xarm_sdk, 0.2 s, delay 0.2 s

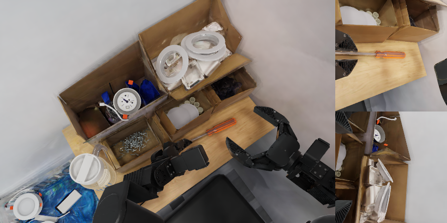R 270 -227 210, 96 14 -24, 15 -99 2, 108. L 293 -103 87, 6 -65 -76, -95 19 -24, 16. Camera 236 30 816, 24 -20 -95, -60 -80 1
right.set_servo_cartesian([270.2, -226.7, 209.9, 176.2, -76.2, 12.5])
right.set_gripper_position(850)
left.set_servo_cartesian([293.4, -103.1, 87.4, -162.6, -37.3, -111.8])
left.set_gripper_position(130)

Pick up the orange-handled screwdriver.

right.set_gripper_position(845)
left.set_servo_cartesian([294.2, -108.0, 86.0, -162.5, -37.8, -112.4])
left.set_gripper_position(127)
